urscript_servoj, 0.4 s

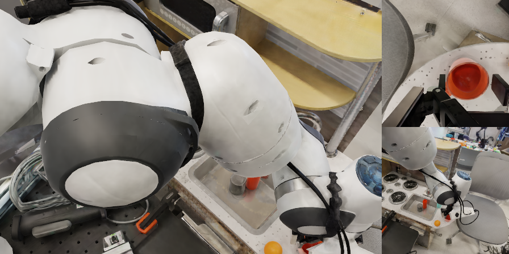R joints -29 60 -6 -90 10 150 -81, 548 -381 53, 0 0 -100, -65 76 0, 62. Camera 181 -373 856, 39 42 -82, 73 -68 0
servoj([-0.5115, 1.0444, -0.1019, -1.5721, 0.1822, 2.6213, -1.4160])
rq_move(76)

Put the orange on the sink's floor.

servoj([-0.5041, 0.9719, -0.1051, -1.6514, 0.1859, 2.6259, -1.4225])
rq_move(78)
